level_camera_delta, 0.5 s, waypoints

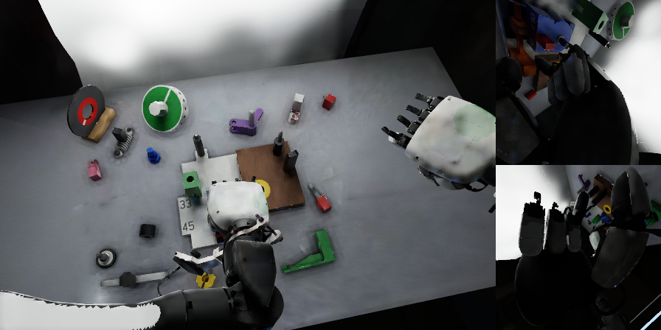R 263 452 235, -29 95 9, 72 28 -63, 40, tips 43 106 69, 46 40 75, 27 74 4, 40 74 -9, 51 73 -27. L -5 593 147, 49 86 10, -19 0 98, 20, tips 36 -96 68, 35 -49 69, 12 -75 5, 24 -77 -10, 38 -77 -26. Camera 640, 0 90 43, 100 0 0

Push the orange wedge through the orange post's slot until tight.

R453531484518460492484t500496499i500504499 L471449508501481480491t500500500i500500500
